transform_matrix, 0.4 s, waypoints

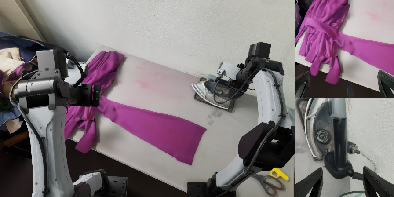R 441 -329 203, 42 -12 -90, 82 -38 43, 60. L 269 274 317, 47 -1 -88, 1 -100 1, 98. Camera -14 50 843, 47 1 -88, 5 -100 2
right matrix: 0.393 0.818 0.421 0.441 0.918 -0.379 -0.118 -0.329 0.063 0.433 -0.899 0.203; gripper: 0.060
left matrix: 0.884 0.006 0.468 0.269 0.010 -1.000 -0.006 0.274 0.468 0.010 -0.884 0.317; gripper: 0.098

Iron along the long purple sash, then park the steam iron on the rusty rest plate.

right matrix: 0.389 0.830 0.400 0.428 0.918 -0.384 -0.096 -0.321 0.074 0.405 -0.911 0.215
